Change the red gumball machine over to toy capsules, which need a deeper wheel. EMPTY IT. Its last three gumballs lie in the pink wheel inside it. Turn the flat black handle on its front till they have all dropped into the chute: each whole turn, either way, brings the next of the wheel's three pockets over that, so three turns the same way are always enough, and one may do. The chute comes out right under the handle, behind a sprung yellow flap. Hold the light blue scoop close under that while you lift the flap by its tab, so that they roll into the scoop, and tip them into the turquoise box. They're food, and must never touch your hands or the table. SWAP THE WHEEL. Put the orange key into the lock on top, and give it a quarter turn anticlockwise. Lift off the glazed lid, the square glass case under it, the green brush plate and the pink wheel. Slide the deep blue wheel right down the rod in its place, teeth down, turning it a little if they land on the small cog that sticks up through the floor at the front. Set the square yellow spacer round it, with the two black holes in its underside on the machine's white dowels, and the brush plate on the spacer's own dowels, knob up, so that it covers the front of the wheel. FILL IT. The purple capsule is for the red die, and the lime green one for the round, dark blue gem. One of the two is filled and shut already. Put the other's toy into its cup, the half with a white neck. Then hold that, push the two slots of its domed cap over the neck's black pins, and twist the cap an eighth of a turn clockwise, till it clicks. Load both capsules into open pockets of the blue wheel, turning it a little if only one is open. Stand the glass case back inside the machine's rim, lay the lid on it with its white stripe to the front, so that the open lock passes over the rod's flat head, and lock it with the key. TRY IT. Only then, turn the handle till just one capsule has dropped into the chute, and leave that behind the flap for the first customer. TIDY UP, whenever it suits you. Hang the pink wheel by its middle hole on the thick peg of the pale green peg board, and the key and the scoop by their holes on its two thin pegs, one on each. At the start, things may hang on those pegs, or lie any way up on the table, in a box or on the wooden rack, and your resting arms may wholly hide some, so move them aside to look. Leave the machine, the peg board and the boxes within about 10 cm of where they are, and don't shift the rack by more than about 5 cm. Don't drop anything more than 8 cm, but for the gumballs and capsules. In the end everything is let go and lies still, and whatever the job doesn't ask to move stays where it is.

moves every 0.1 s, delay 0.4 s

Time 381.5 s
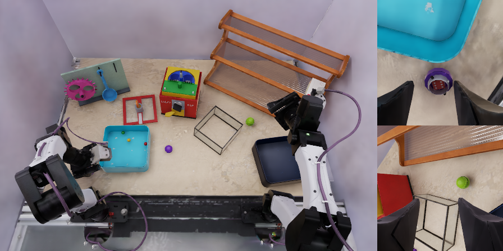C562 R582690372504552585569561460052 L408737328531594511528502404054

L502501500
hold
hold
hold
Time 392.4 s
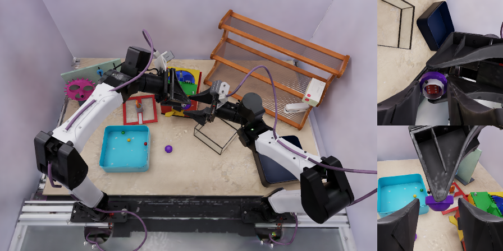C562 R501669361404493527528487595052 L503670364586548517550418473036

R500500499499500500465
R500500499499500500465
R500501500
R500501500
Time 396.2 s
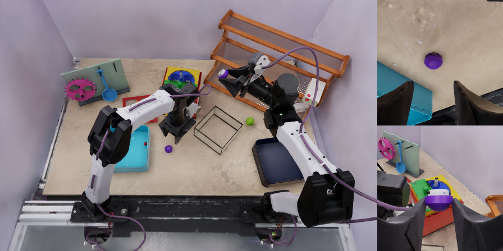C562 R530657383419493559559487579035 L489726357504600501578498437053

L497506496499501503500
L497503497
L497501498
L497501498
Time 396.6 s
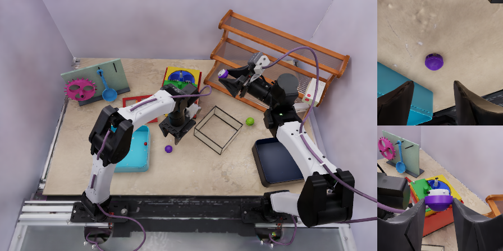C562 R530657383419493559559487579035 L488728357502600501577499437053

L497501498
L497501498
L497501498
L498501498
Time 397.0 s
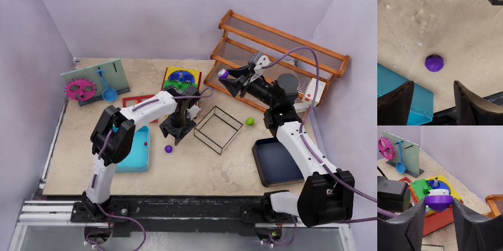C562 R530657383420493559560487579035 L488729357501600501577500436053

L498500498
hold
hold
hold
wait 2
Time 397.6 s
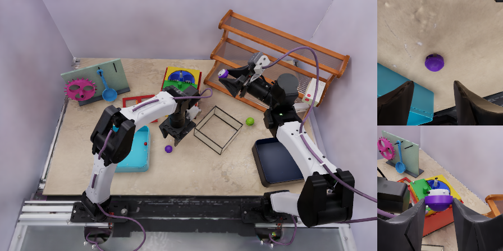C562 R530657383420493559560487579035 L488729356500600500577500436053

L499508498500501500500
L498516497500503500500
L497521497500504499500
L501519500502505498500
L505515504503504497500
L507512507504502496500
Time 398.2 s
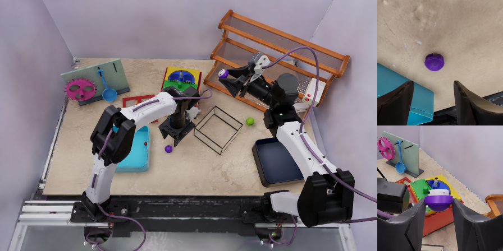C562 R530657383420493559560487579035 L486731354498600498577500436053

L507511507504502496500
L506511505503501497500
L506511505503501498500
L506510505503501498500
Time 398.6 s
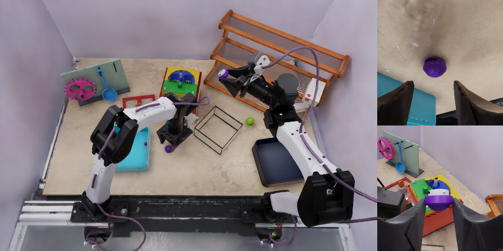C562 R530657383420493559560487579035 L484736353497600497575500433053

L506510504502501498500
L505509503
L505507503
L505506503
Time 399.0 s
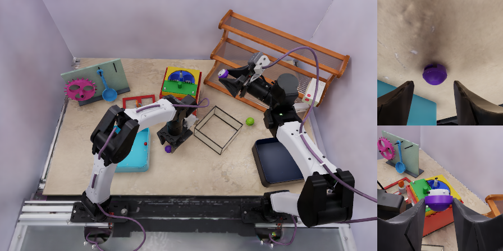C562 R530657383420493559560487579035 L485739353499600499574500433053

L504506503
L504505502
L504505502
L503505502
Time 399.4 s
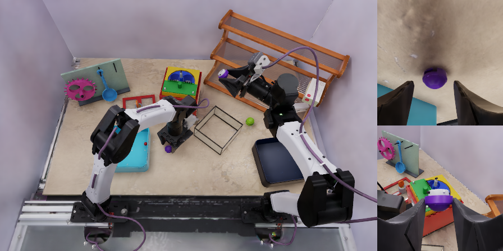C562 R530657383420493559560487579035 L485740353499600499574500433053

L503505501
L502503500
hold
hold
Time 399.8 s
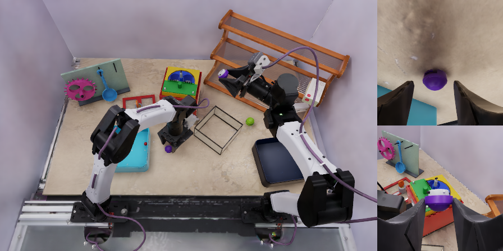C562 R530657383420493559560487579035 L485740354500600500574500433053

hold
hold
L500499500501500500460
L501499500501500500460
